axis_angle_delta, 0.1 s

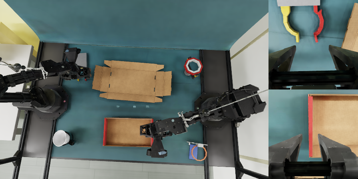R -144 -126 98, -11 1 -99, -3 100 1, 29. L 149 296 73, 13 -1 -99, 11 -99 3, 64. Camera -151 -23 1026, 24 1 -97, 5 -100 0

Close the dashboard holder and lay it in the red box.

right position: 0.0 0.0 0.0; rotation: 0.69 -0.46 0.56 0.1; gripper: 3.0
left position: -0.6 0.9 -1.8; rotation: 0.69 0.65 0.31 2.3; gripper: 6.4
